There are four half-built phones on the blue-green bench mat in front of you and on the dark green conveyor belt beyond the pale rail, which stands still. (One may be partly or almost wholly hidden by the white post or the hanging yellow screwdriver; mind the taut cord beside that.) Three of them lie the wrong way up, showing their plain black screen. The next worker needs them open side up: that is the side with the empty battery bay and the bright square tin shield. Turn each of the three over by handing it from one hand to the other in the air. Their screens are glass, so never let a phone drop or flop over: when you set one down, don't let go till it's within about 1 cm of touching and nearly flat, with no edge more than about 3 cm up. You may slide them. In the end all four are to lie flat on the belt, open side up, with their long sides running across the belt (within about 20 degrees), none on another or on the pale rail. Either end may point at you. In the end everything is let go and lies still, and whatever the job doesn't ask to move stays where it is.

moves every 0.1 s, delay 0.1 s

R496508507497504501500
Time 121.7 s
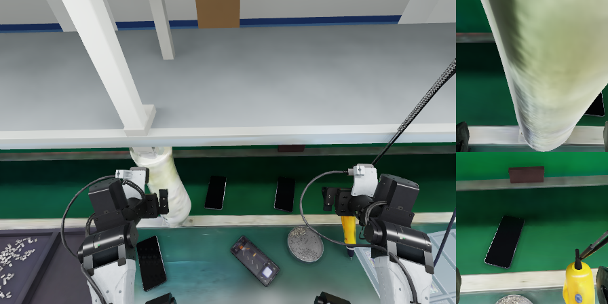C547 R581633336502558581600501497098 L441633333497556583600500504098

R491517514495507502500
R477525523493507502500
R469528527492507502500
R459525532493507503500
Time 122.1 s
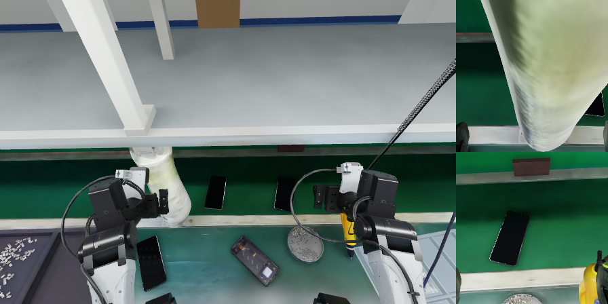C547 R574639340501563577600501497098 L441633333497556583600500504098

R455520534495508503500
R448523536495508502500
R444525537495508502500
R442526537495509502500
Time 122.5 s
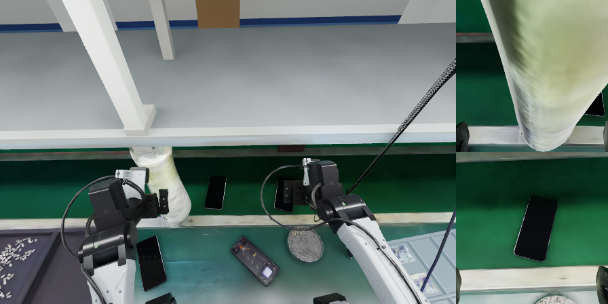C547 R555651349500573568600502499098 L441633333497556583600500504098

R442528535494509502500
R442531533493509501500
R442533531492509500500
R442535529493508499500
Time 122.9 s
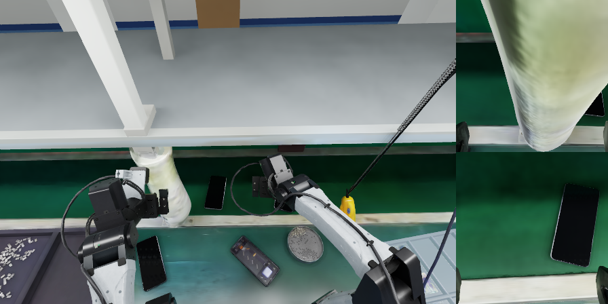C547 R534664359502581559600501496098 L441633333497556583600500504098

R442537527493508498500
R443540525493507498500
R444541525493507498500
R446543523494506498500
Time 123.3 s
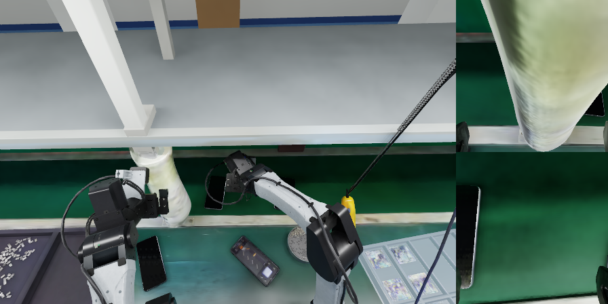C547 R512677370504585552600500493098 L441633333497556583600500504098

R448544521494506497500
R452544518495505497500
R456543516496504497500
R465540511497503497500
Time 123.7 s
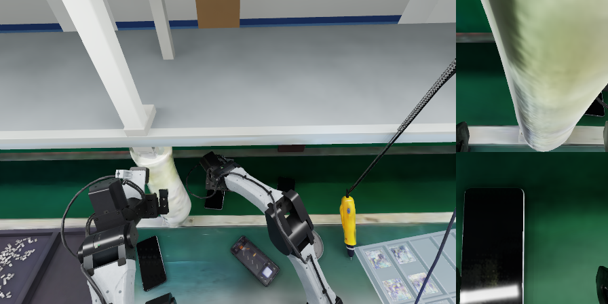C547 R491692380504587549599501490098 L441633333497556583600500504098

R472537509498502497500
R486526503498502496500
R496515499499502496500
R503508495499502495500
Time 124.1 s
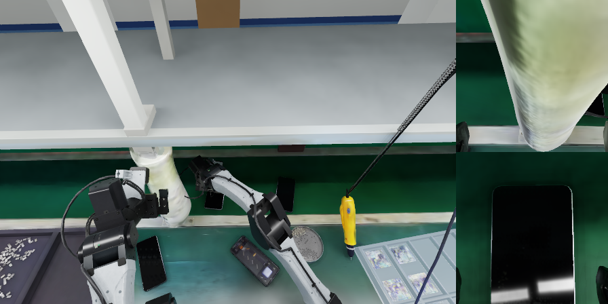C547 R483700383503588548599502490098 L441633333497556583600500504098

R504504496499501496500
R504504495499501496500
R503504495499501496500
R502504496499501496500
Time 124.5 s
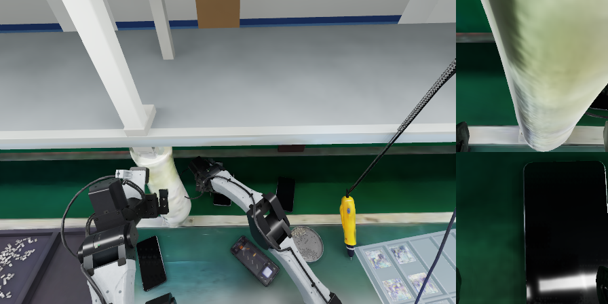C547 R483700383505588548599501489098 L441633333497556583600500504098

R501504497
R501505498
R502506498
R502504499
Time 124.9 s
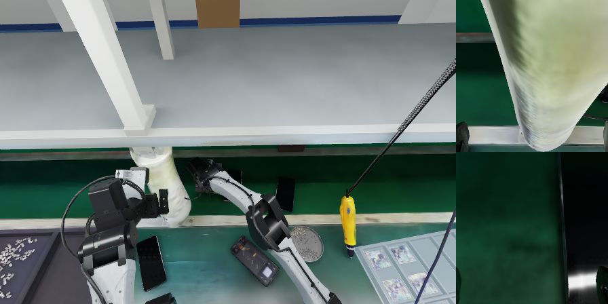C547 R483701382507588548599498488098 L441633333497556583600500504098

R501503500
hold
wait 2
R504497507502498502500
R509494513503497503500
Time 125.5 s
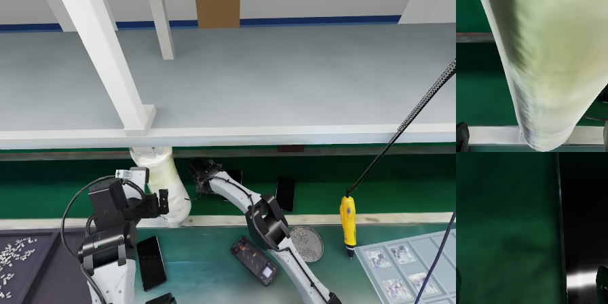C547 R484701382508588547599498488098 L441633333497556583600500504098

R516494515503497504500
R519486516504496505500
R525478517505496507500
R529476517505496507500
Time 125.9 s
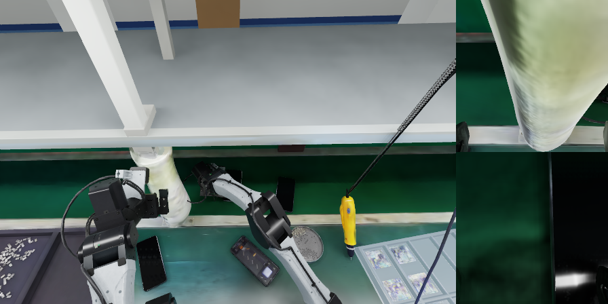C547 R488708382509589546599495490098 L441633333497556583600500504098

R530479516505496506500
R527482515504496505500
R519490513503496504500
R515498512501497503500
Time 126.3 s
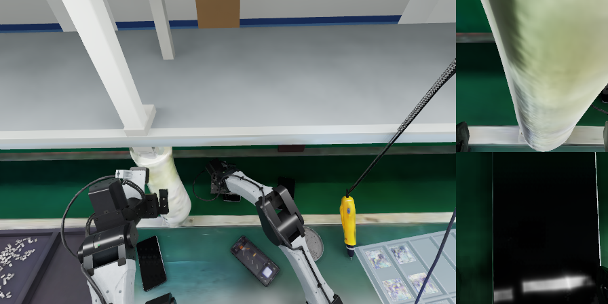C547 R499708385508588546600496491098 L441633333497556583600500504098

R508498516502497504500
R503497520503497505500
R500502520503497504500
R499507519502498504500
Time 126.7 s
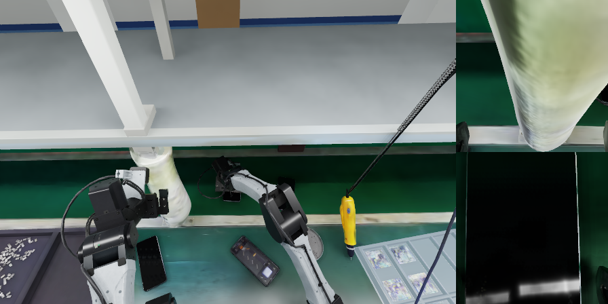C547 R503709389507588547600497491098 L441633333497556583600500504098

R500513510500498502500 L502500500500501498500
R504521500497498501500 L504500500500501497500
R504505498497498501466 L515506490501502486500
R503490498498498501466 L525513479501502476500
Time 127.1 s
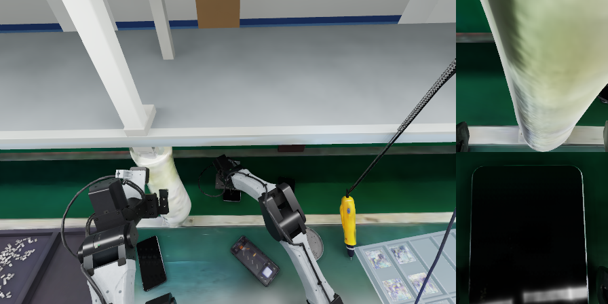C547 R502709393505587550600500491090 L441633333498556583600499503098

R504490497497498500481 L535516473499503466500
R504490498498498500485 L541514474497503460500
R505487497497498500485 L550512479494506455500
R505483496497499500485 L557513482490509452500
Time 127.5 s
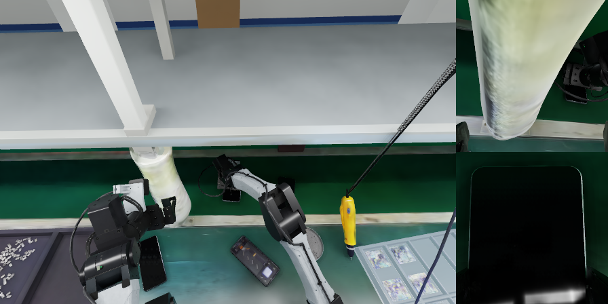C547 R502709392505587549600499492080 L450636327514552584596472501098

R506472494496499500490 L559510485489511451500
R506463494497499500490 L560504487489512452500
R502450498499499503490 L558500489488512452500
R497439502501499506490 L555496491487513453500
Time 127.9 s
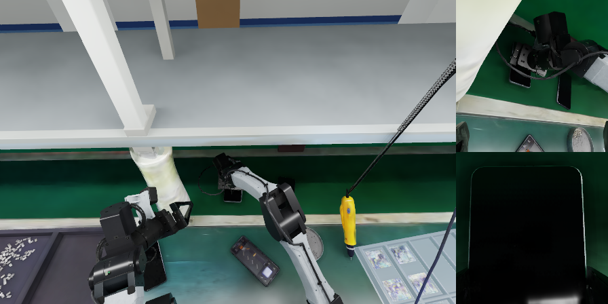C547 R504707390508589544600495492080 L466640323543547577574433499098

R493429498503501517490 L552494493486514455500
R491426491504504527490 L551492494485515456500
R494425476502506537490 L548492496484517459500
R493423470502507544490 L544491497483518461500
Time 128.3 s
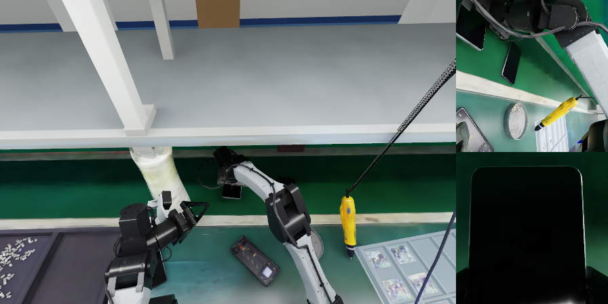C547 R503694385496591541599509489080 L483642321573530561535406505098

R493425463502506549490 L538493500482518465500
R492427459502506552490 L534496502482518469500
R493432453502505554490 L529502505482514476500
R494433451502505555490 L526507507483511481500
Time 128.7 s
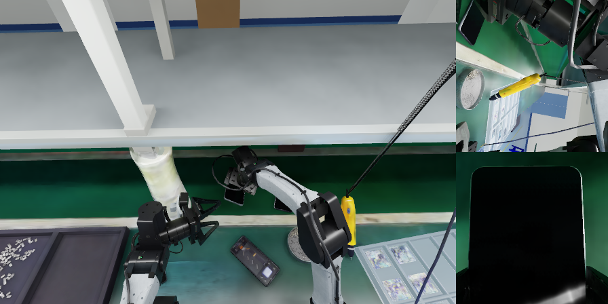C547 R507680369466586538586545476080 L494646323588516544506403523098

R496434449503504556490 L524513505487505490500
R497434448503504556490 L523519503489501497500
R500435448504503555490 L519518500493499501500
R502436449504502554490 L514520501493498502500
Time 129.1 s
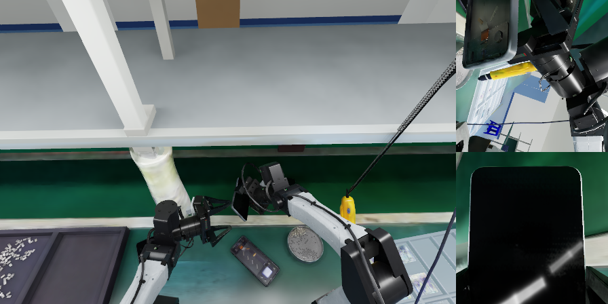C547 R512672350435565540553576462080 L502652323592515536501407536098

R504440452505501550490 L507517501494498501500
R505444455505499547490 L503511500496499501500
R506456462506498537490 L501504501
R507466467506498528490 L501502500
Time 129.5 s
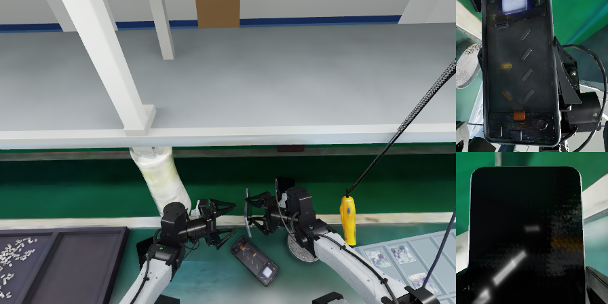C547 R517666335419537544515588454080 L504655323591518536502408539098

R502469479508497519490 L501502500
R499470488510496512490 L501502500
R497471495511495508490 L501502500
R497475496511496506490 L501502500
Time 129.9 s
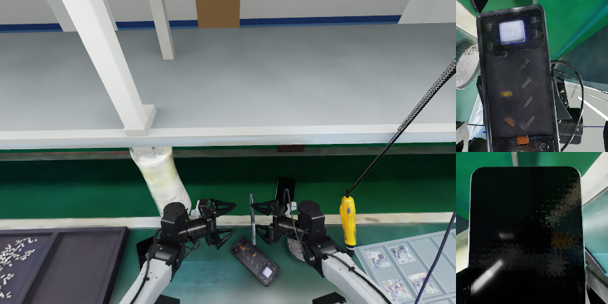C547 R518664331416529545504588452080 L504655323591518537502408540098

R498477496511496505490
R498478496510496505490
R498481496509496504490
R499487497507497503490
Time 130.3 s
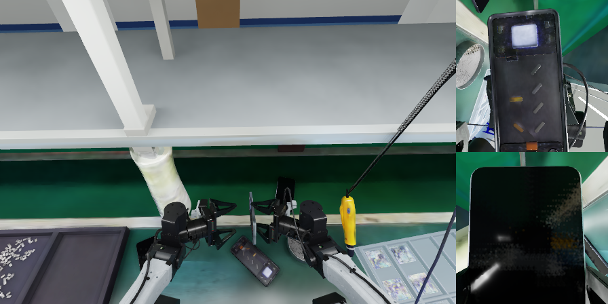C547 R517660330414524545502590456080 L504656323591518536502408540098

R499494498504499501490
hold
hold
hold
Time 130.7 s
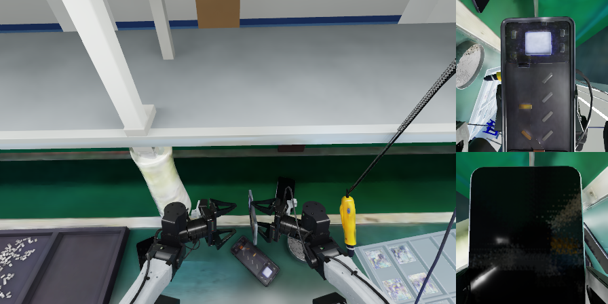C547 R517657330412519544501592461080 L504656323591518536502408540098

R501502501
R501502501
R501502501
hold
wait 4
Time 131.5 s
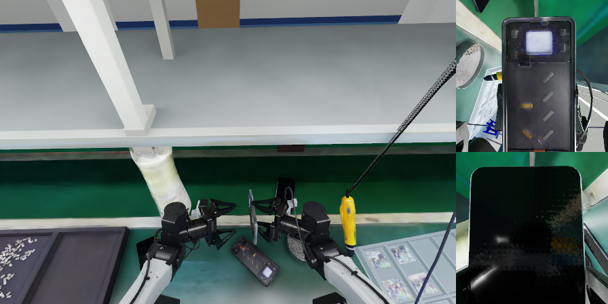C547 R517657330413520545501592461080 L504656323591518536502408540098

hold
L504500504500495500500
L508500509500491501500
L516498509500489501500
L520496508501488501500
